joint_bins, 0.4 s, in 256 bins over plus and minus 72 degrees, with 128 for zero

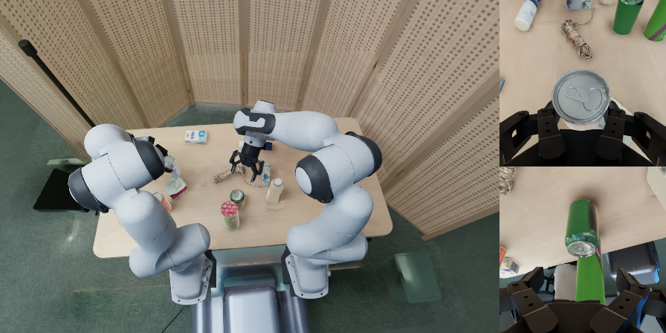R joints -7 8 30 -130 30 105 -9, 327 14 188, -60 32 -73, -47 -88 0, 85. L joints 21 11 9 -132 -39 111 104, 423 348 146, -4 -67 -74, -100 7 -1, 48. Camera -185 6 1218, 48 -2 -88, -4 -100 0

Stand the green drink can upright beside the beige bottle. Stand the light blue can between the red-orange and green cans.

128 128 128 128 128 128 128 255 128 128 128 128 128 128 128 25
